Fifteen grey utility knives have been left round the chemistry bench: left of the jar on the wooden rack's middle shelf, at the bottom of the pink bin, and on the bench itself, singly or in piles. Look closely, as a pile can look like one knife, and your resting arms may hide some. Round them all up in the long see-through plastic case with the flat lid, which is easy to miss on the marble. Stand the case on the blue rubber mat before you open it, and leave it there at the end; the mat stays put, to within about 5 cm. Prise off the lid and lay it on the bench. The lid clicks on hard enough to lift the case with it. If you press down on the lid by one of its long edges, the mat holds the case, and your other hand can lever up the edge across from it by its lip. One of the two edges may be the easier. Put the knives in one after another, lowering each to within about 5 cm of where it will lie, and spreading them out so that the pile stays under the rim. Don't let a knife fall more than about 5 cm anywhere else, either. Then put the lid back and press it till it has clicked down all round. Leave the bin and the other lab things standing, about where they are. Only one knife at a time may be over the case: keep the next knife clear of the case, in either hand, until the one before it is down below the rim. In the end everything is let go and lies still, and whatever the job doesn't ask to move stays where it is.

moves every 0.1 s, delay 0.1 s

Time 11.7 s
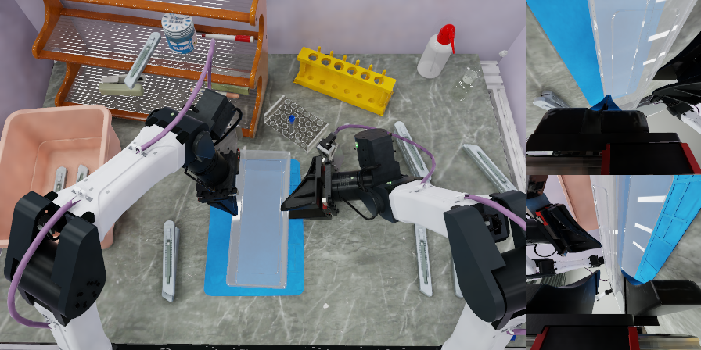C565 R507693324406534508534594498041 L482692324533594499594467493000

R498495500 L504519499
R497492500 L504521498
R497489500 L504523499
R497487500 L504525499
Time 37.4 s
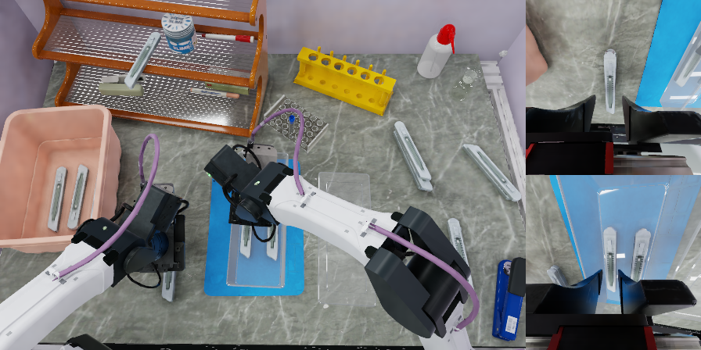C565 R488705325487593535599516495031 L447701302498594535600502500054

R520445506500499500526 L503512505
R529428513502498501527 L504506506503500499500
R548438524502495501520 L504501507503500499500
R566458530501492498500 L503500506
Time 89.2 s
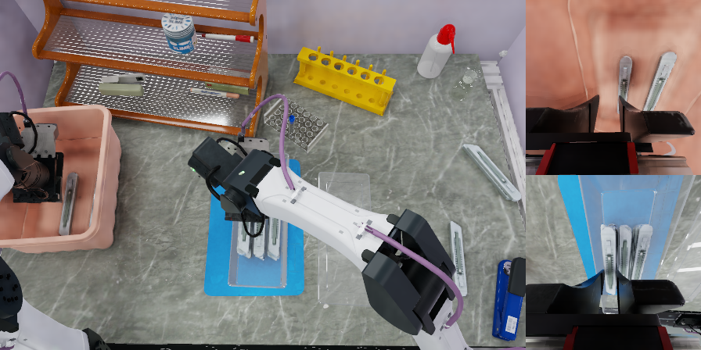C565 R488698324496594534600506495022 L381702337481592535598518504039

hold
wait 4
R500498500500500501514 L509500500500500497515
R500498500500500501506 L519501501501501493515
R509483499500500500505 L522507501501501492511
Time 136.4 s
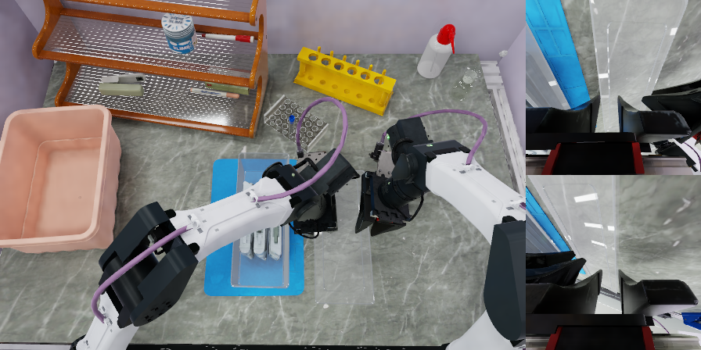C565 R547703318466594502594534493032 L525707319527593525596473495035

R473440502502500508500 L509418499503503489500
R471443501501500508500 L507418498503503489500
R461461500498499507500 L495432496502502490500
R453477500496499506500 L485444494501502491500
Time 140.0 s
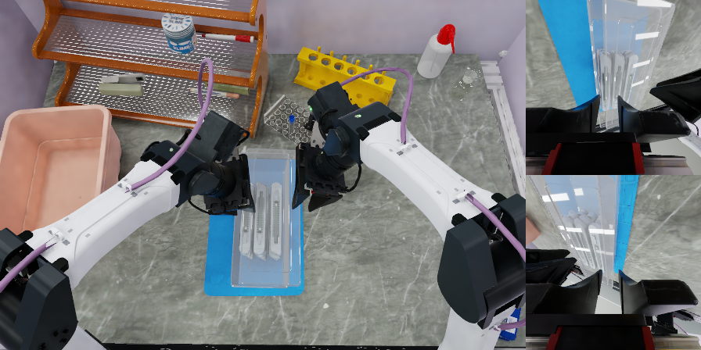C565 R515689325460592500592540501032 L487690324532591526595467499035

R500503500 L502499502
R500502500 L502500502
R500502500 L501500502
R500503500 L501500502
R500503500 L501500502
R500503500 L501500502
R500502500 L501500502
R500503500 L501500502
R500502500
R500502500
R500502500
R500502500
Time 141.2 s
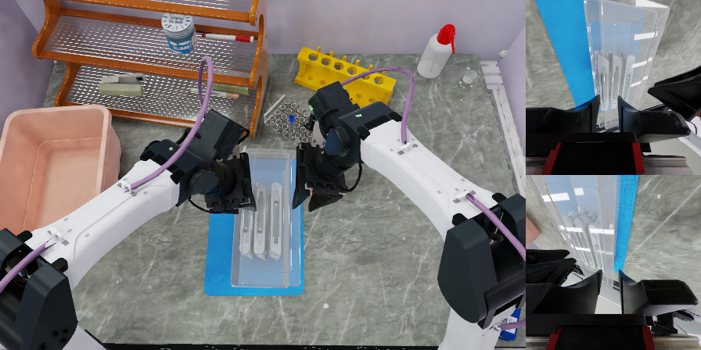C565 R515689325459591500591541500032 L487689325533591527594466499035

R500502500
R500502500
R500502500
R505494499499502510516 L500493500
R510486498498503520516 L500485500
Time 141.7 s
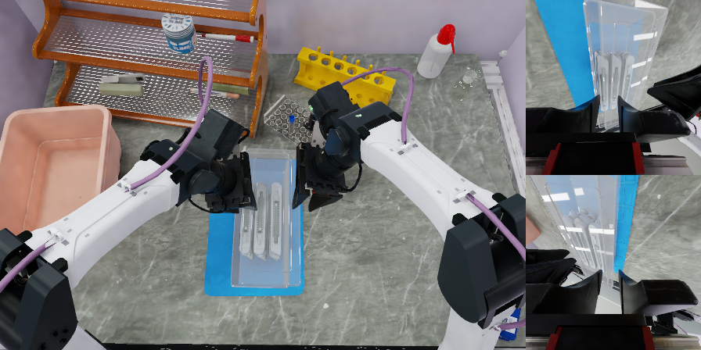C565 R515689325459591500591541500034 L487689325533590527594466499035

R515485497498503531512 L495479497493503501465
R516481497500502538500 L487479492485506502465
R510482498504500544500 L479487486477510503477
R505487498506498547500 L472500481470513505500
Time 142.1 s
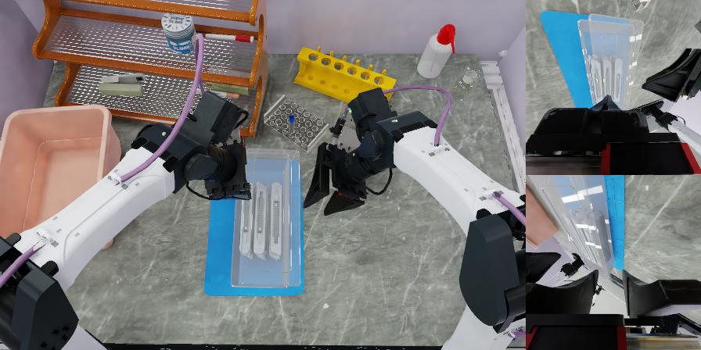C565 R522690325439579499579561490048 L489679329537589527593463496000

R503493498507497548500 L475513474472511507500
R502495499508496549500 L483515471477509506500
R496502500509496549500 L489511471484506504500
R491512499508496549500 L494507478489504502500
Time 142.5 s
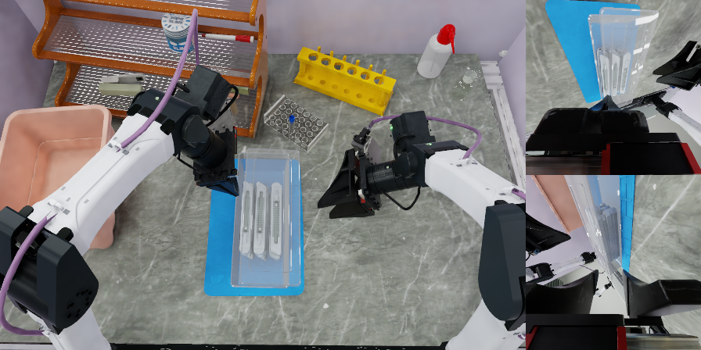C565 R526691324412548503548587490048 L483679328534593509594466496000

R483510497507496538500 L496506485492503502500
R477498499507496528500 L496506488493502502500
R473486503509496519500 L497506490494501502500
R470484501508496513500 L498505493496501501500
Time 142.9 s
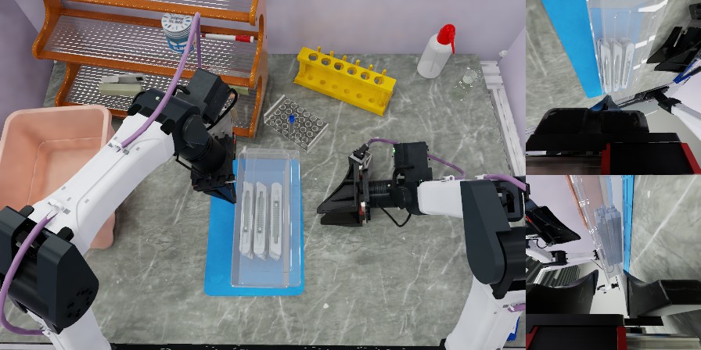C565 R523699324402520506519598491048 L482679325534594503594467495000

R468487497505496509500 L499504497
R472488496503497506500 L500502499
R478490498502499504500 L500502500
R481493498 L500502500
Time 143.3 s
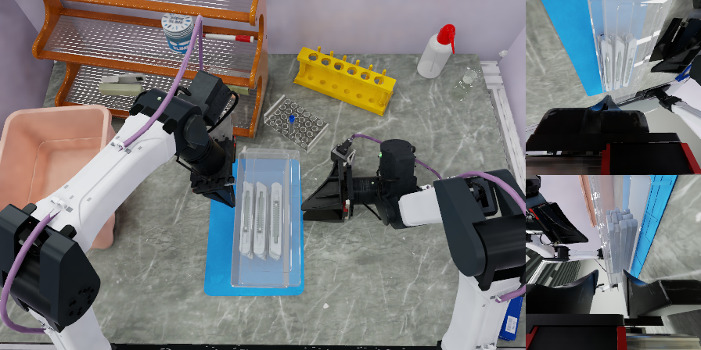C565 R515697325401512503512599497048 L482680324533594501594467495000

R487497498
R491500498
R495502499
R497503499
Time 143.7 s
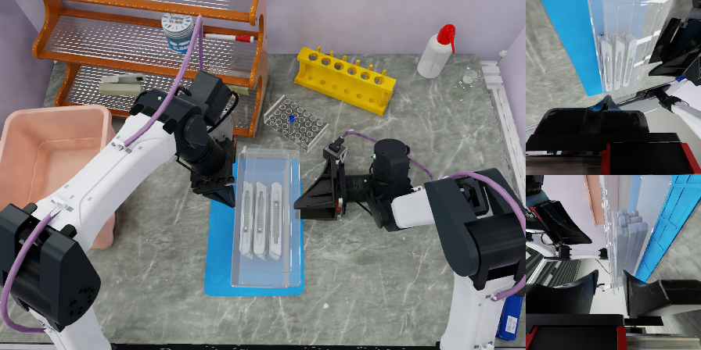C565 R511694325400509502509600498048 L482680324533594500594467495000

R497503498
R497504498
R497503497
R498503497
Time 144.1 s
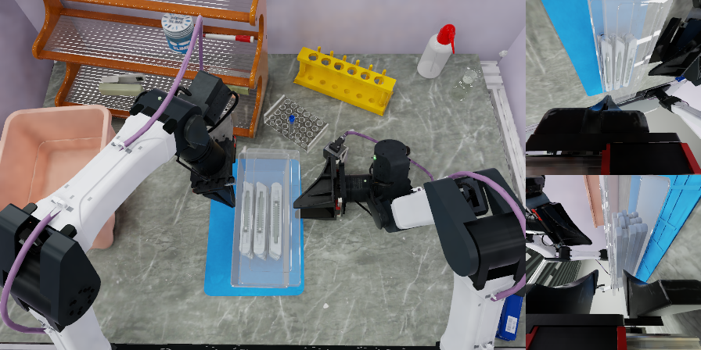C565 R511694326401510503510600498048 L482680324533594500594467495000

R499501499
hold
hold
hold
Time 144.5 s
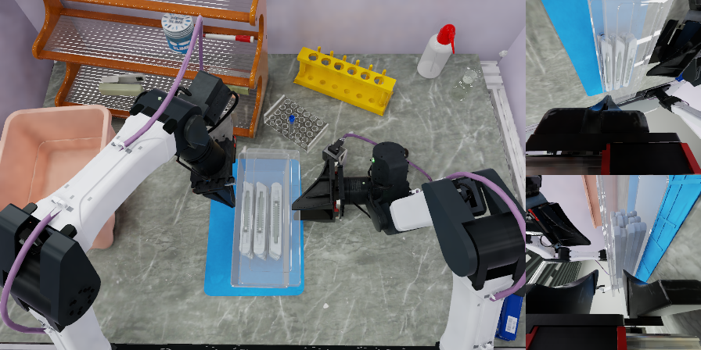C565 R510695325401510504510599497048 L482680324533594500594467495000

hold
hold
hold
R500500500500500500460
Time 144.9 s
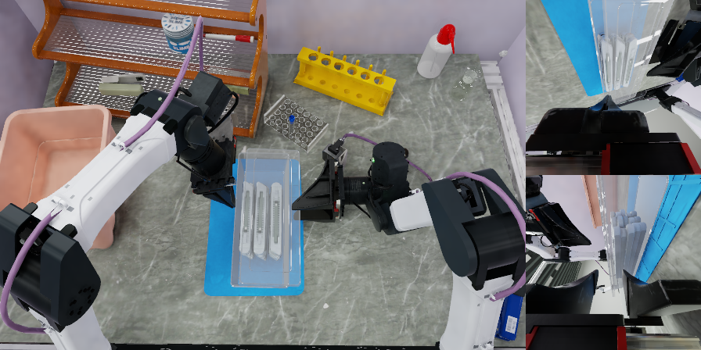C565 R510695325401510504510599497048 L482680324533594500594467495000

R500500500500500500460
R500500500500500500463
R500500500500500500491
R500500500500500500492
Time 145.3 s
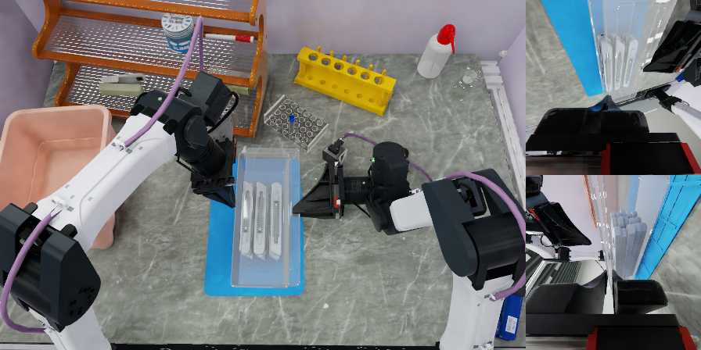C565 R510695325401510504510599498009 L482680324533594500594467495000

R500501499499500499492
hold
hold
hold
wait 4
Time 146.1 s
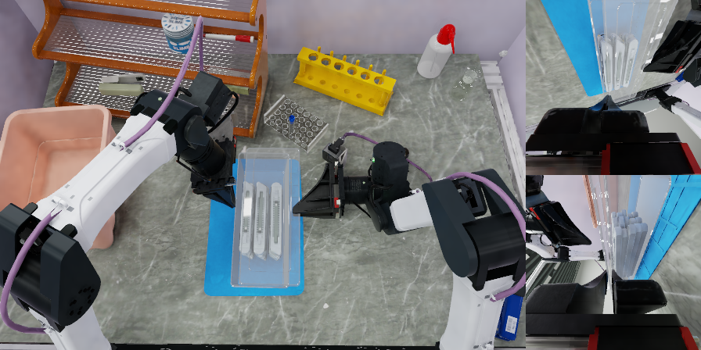C565 R510695325401510504510599499008 L482680324533594500594467495000

R500493500
R500485500
R497478499499500497492
R493473499499500495492
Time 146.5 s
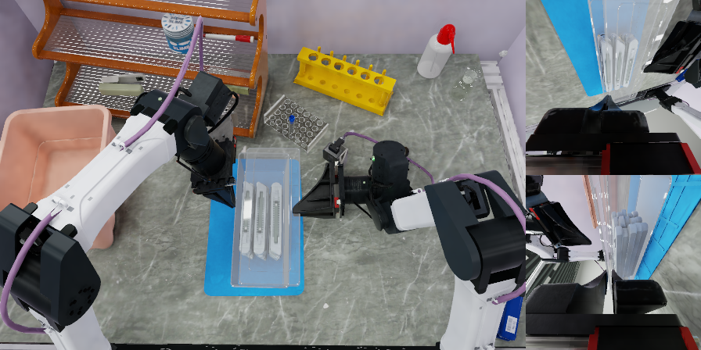C565 R510694325401512504511599498008 L482680324533594500594467495000

R486472500501500490492 L500503500
R480473501503499486493 L500506500
R478477502505499484493 L501509501
R480480502506500483493 L501509502
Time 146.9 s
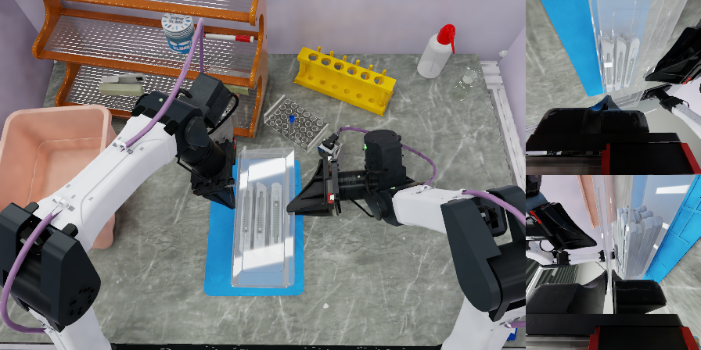C565 R507688323403522502522597494008 L482681323533595500594467495000

R488485503506501488493 L502506503
R495489505505501494493 L501503502
R499490508505501499493 L501501502
R499490509505501501493 L501501502
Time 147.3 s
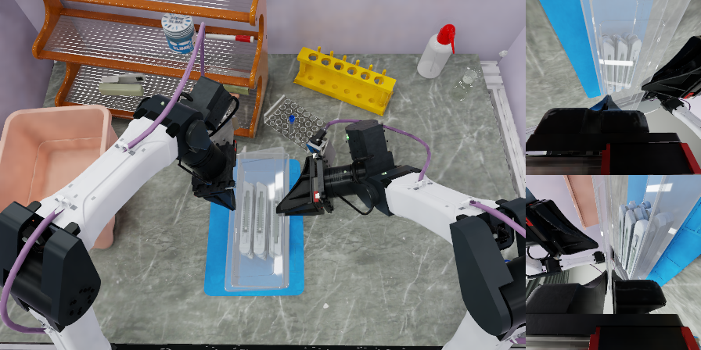C565 R503686322406535501535594496008 L482683324533594500594467495000

R498489509504502501493
R498489509504502502493
R498489509504502502493
R498489508504502502493
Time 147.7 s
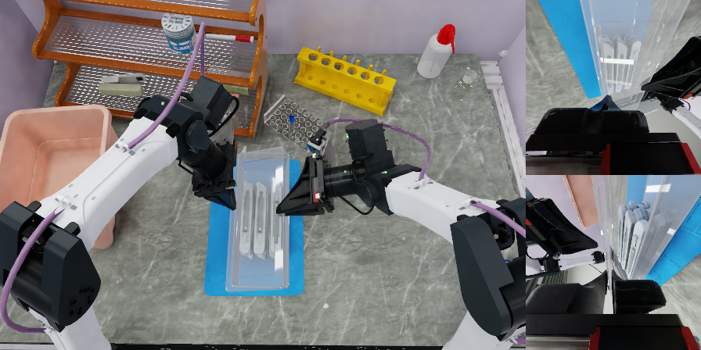C565 R503686322407536501536593497008 L482683324533594500594467495000

R497490507504501502493
R498491505504500502493
R498492504504499502493
R498494502504499503493
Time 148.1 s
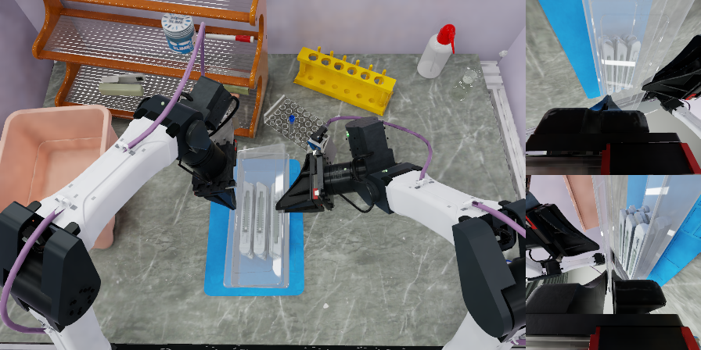C565 R503685323407536503536593496008 L482683324533594501594467495000

R499495501503499502493
R499496500502499502493
R500499498
R500500497
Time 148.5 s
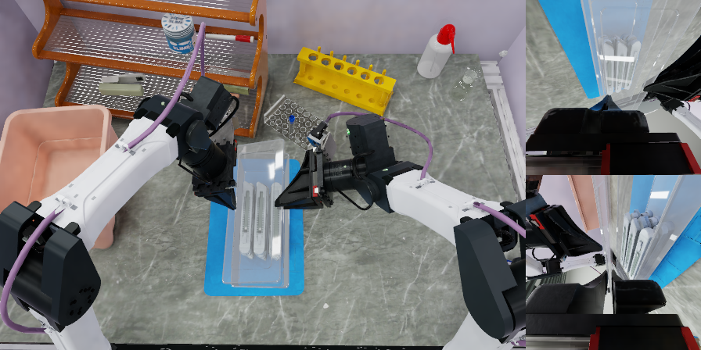C565 R502683325406535504535594499008 L482683324533594501594467495000

R500501497
R501501497
R501501497
R501501497
R500501496
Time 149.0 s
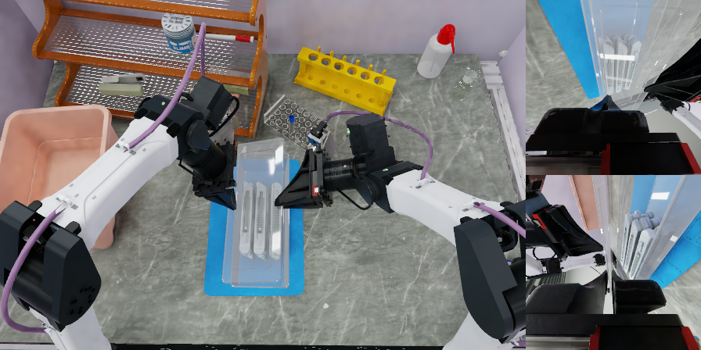C565 R502683325406535504535594500008 L482683324533594500594467495000

R500501497
R500502498
R501502498
R501502498
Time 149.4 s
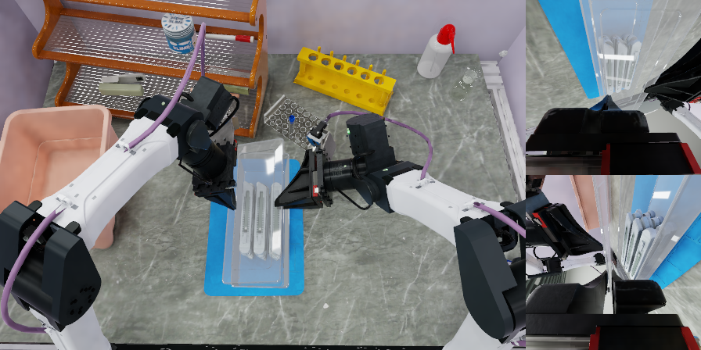C565 R502683324406534504534594500008 L482683324533594500594467495000

R501502499
R500512498497499501493
R500522498495499502493
R499526497496499502493
R498528498496500500493
R500523500497500500493
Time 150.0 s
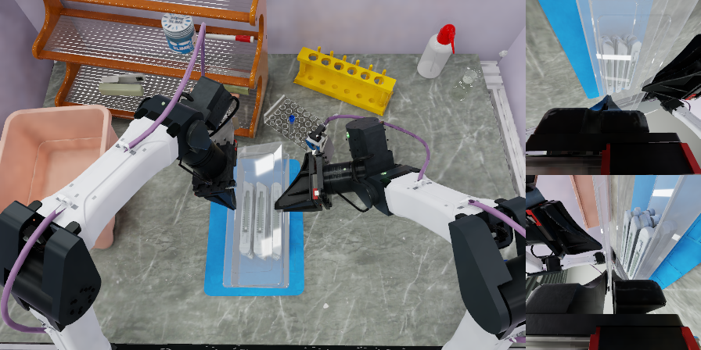C565 R502686323405532502532595499008 L482683324533594500594467495000

R502516503500500500493
R505509503501500500493
R507505501501500500493
R509502501
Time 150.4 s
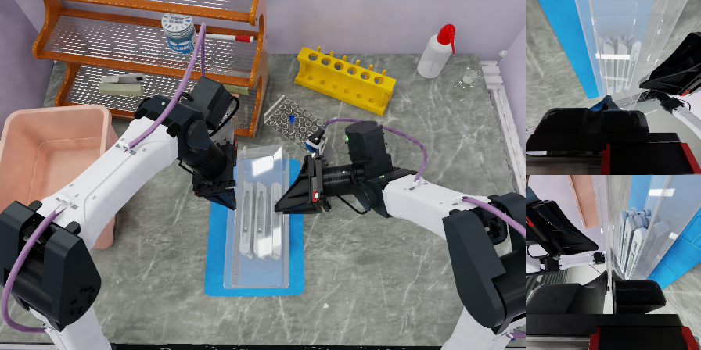C565 R502687323405531502531595500008 L482683324533594500594467495000

R511500501501501500493
R509501499
R506501498
R502502499
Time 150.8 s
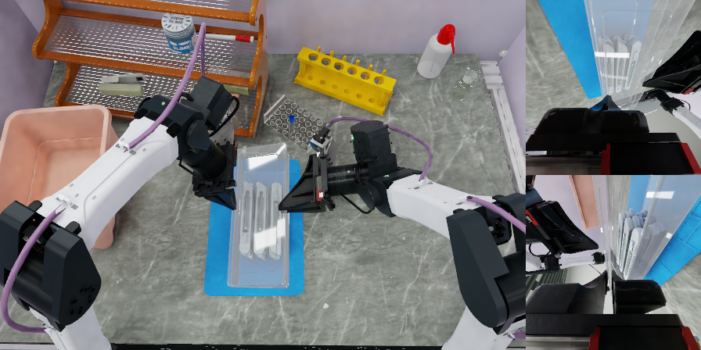C565 R504687324405531503531595501008 L482683324533594500594467495000

R499505501499500499493
R499505501
R499505501
R500505502
R500505502
R500505502
R500504502
R500504502
R500504502
R499502502
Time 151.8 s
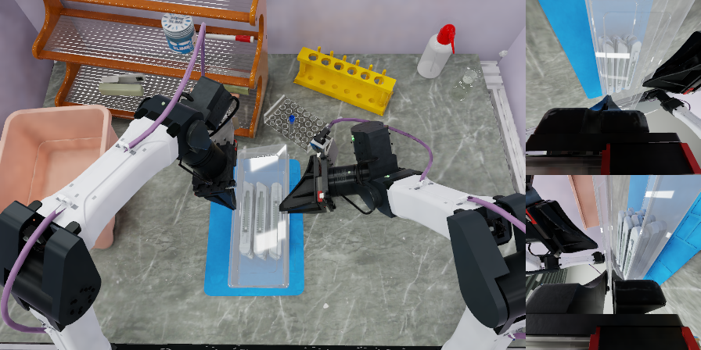C565 R504688324405531503531595500008 L482683324533594500594467495000

R499500502
R499499502
hold
hold
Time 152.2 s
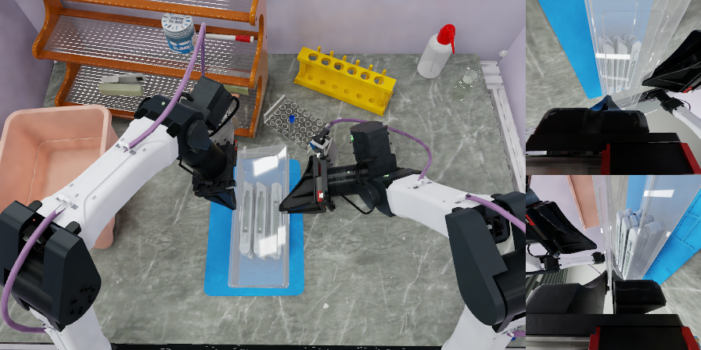C565 R504688324405531503531595500008 L482683324533594500594467495000

hold
L502508500
L503516500
L502522500
L500528499
L499528498
L500525498
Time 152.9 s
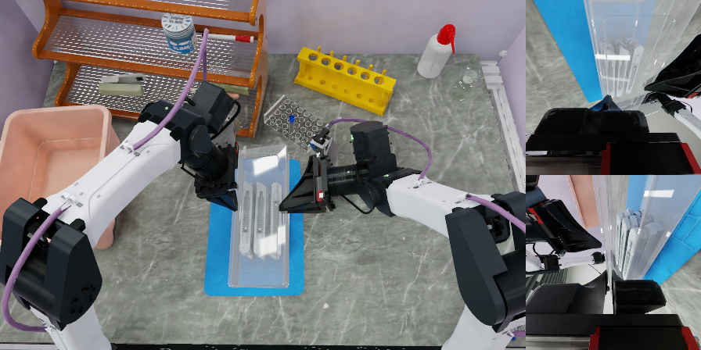C565 R504688324405531503531595500008 L482688325533594501594467495000

R501500501 L501523497
R502500501 L501521497
R503500501 L501520497
R503500500 L501518496
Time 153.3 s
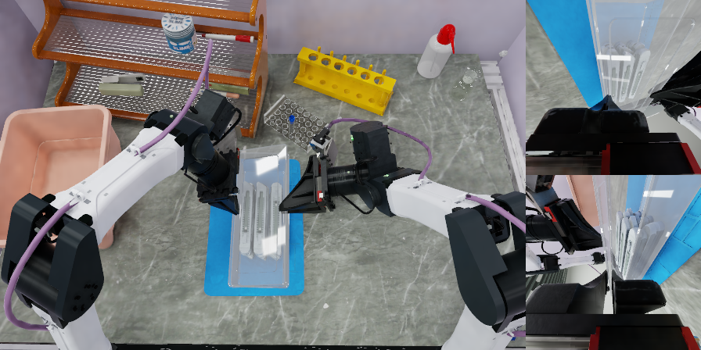C565 R504688324405532503532595500008 L483692325534594502594466495000

R503499500500499501514 L500517496
R503499500500499501511 L500517496
R503499500500499501510 L500516496
R503499499 L500517496
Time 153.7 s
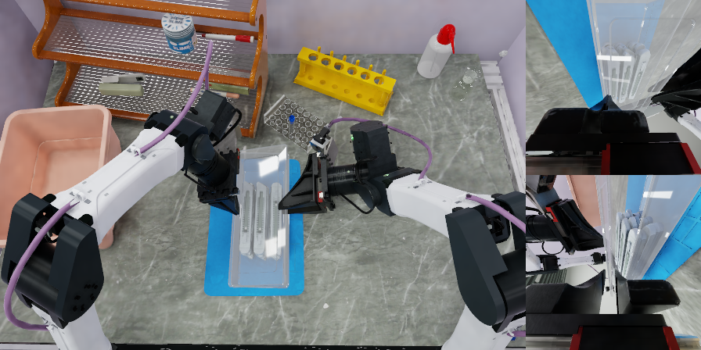C565 R504688324405532503532595501018 L483693325534594502594466495000

R503500498 L500517496
R502500498 L500516496
R501502497498500505506 L500516496
R500504496498500509506 L500516496
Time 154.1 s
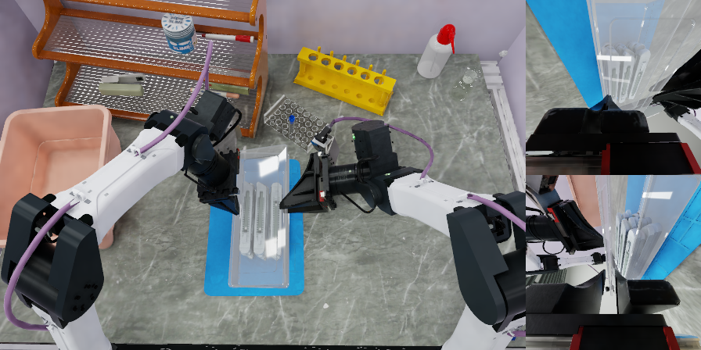C565 R505688325405531503531595501019 L483693325534594502594466495000

R504506496499501507508 L500516496
R509507495498501504500 L500516496
R511503496499500501505 L500516496
R511501497500500499500 L500516496
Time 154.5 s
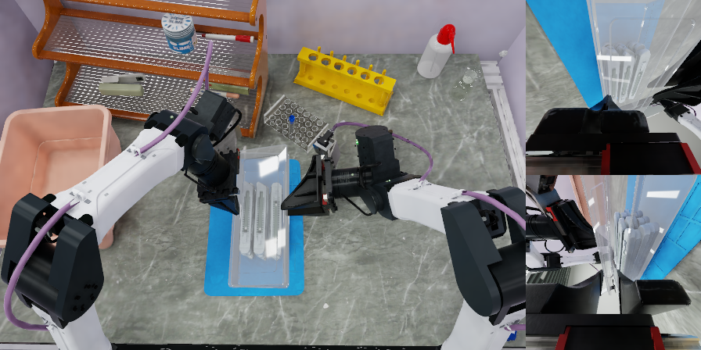C565 R506690325404527504527596499027 L483693325534594502594466495000

R511502495500499497500 L500516496
R511502494500499495500 L500516496
R512498495500499494500 L500517496
R512494497501500493500 L500516496
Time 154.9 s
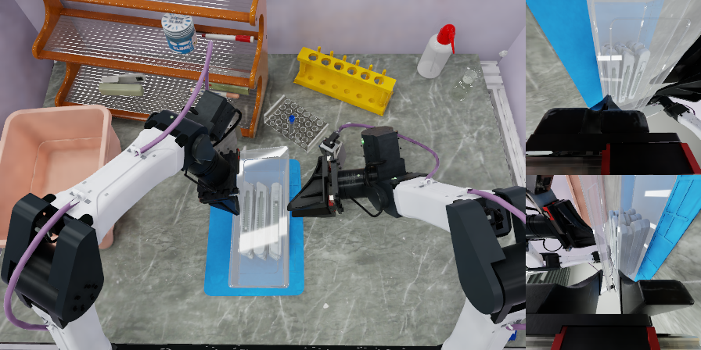C565 R509692324404529503529596498029 L483693324534594501594466495000

R510487497502500484481 L500516496
R508481497503501475481 L499516496
R501480498503501465475 L499516496
R497485495502501459488 L499516496
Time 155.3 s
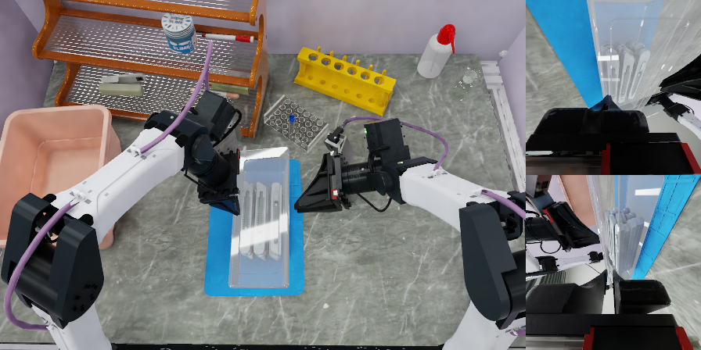C565 R512688326409541503541591498008 L483693324534594501594466495000

R489501488498501454495 L499516496
R488513485496502452500 L499516496
R498529486496504462500 L499516496
R508543489495505472500 L499516496
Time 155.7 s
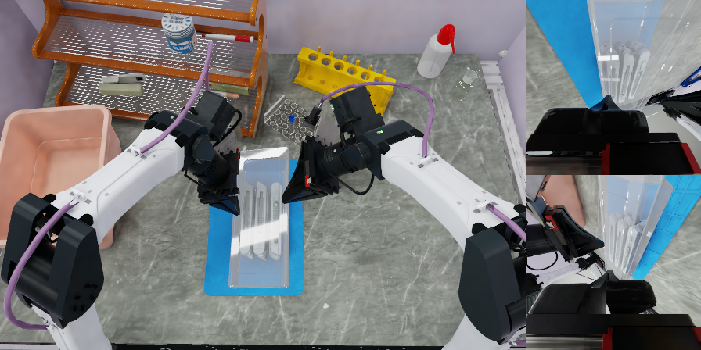C565 R504682326427569503569573504000 L483693324534594501594466495000

R517548491494506481500 L500517496
R518544495495506487500 L500518496
R514537495497505491500 L500519496
R512533497499504494500 L499520496
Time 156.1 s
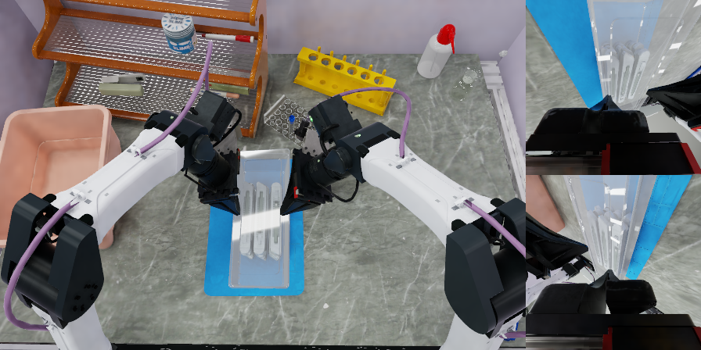C565 R505690323438579500579562501000 L483693324535594501594465495000

R511530498500504494500 L499520496
R510527497499504494500 L498519496
R510524497499503494500 L498519496498500503500
R510523497499503493500 L498520496498500503500
